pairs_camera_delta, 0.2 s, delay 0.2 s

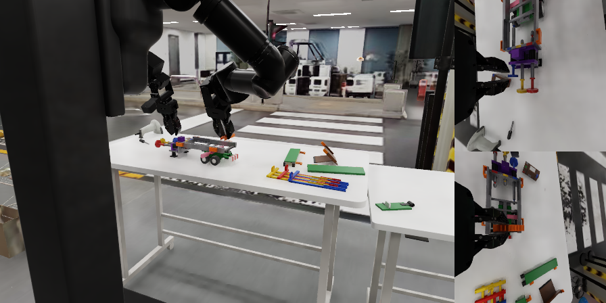R -6 -67 1316, 20 71 68, 88 18 -45, 20. L -242 -90 1494, 16 83 54, -88 -13 46, 20. Camera 412, 0 -96 -27

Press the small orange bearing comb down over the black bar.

R: position x=+1 y=+18 z=-7 rotation rx=+0.4 ry=+0.1 rz=-0.2 grip=-20 | L: position x=+0 y=+0 z=+0 grip=-1
